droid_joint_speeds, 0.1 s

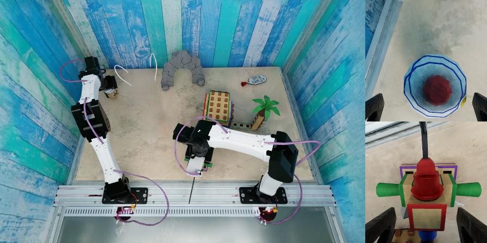R joints 65 99 81 -73 0 -100, 133 -24 118, -1 -1 -100, 27 96 -1, 55. L joints 16 132 119 -47 0 -1, 548 464 98, 47 14 -87, 30 -95 0, 87. Camera -152 25 943, 49 2 -87, 0 -100 -2

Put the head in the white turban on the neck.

[0.00, 0.00, 0.00, 0.00, 0.00, 0.00, 0.39, 0.00, 0.06, 0.01, 0.05, 0.00, 0.00, 0.04]
